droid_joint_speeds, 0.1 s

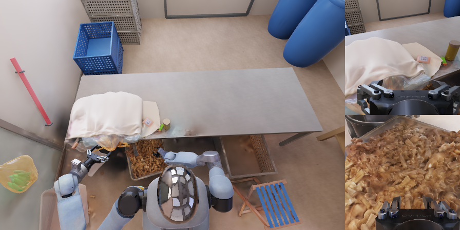R joints -22 81 -69 66 60 -13 23, 406 176 -258, 43 50 -75, 77 -64 1, 47. L joints 128 -51 -110 -123 -52 35 51, 307 445 242, 76 -32 -56, -40 -92 -1, 103. Camera 9 14 1273, 45 -2 -89, -4 -100 0

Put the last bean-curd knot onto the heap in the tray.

[0.11, -0.42, 0.08, 0.89, 0.11, -0.32, 0.37, 0.53, 0.00, 0.00, 0.00, 0.00, 0.00, 0.00, 0.00, 0.00]
